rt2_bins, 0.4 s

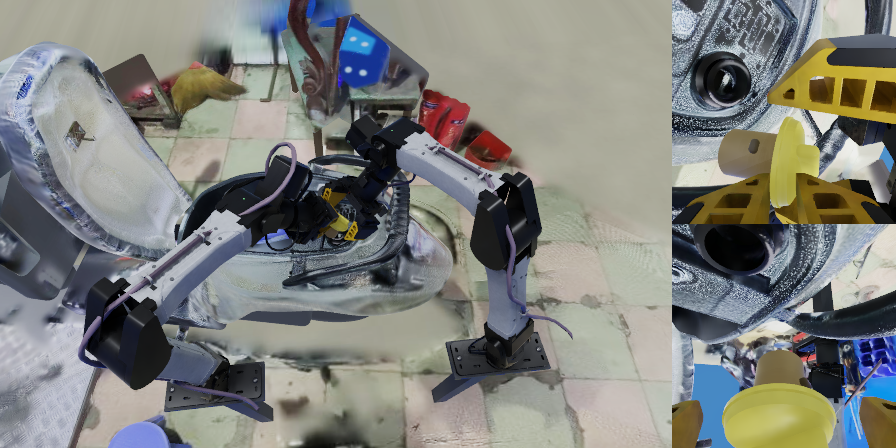R 279 10 830, -29 62 -73, -90 -44 -1, 79. L 269 32 849, 28 -59 -76, 33 -68 65, 12. Camera -162 44 1563, 51 -3 -86, -10 -99 -2

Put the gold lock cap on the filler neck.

0 129 128 129 128 127 128 209 128 128 128 128 128 128 255
